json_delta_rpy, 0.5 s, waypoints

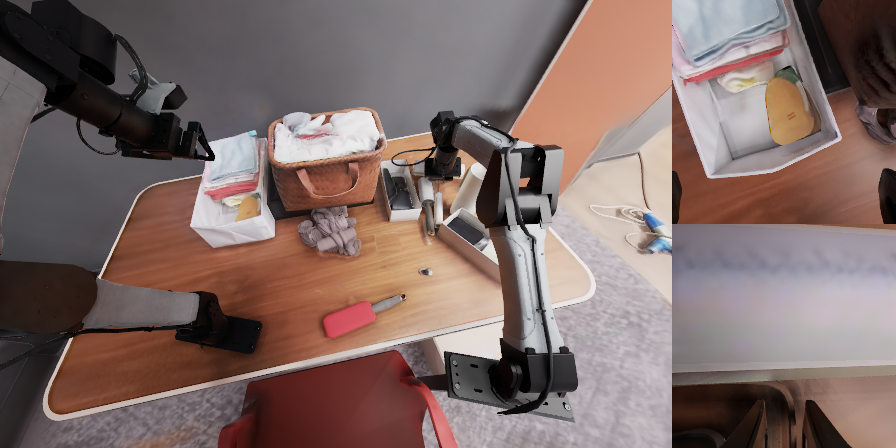R 558 -236 19, 28 -14 -95, -5 -99 13, 20. L 273 356 319, 46 0 -89, 2 -100 0, 98. Camera -47 -29 579, 56 16 -81, 17 -98 -8

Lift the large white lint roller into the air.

{"right": {"position": {"x": -1.7, "y": -0.4, "z": -0.6}, "rotation": {"roll": -0.3, "pitch": -0.1, "yaw": -0.5}}, "left": {"position": {"x": -0.1, "y": 0.0, "z": 0.0}}}
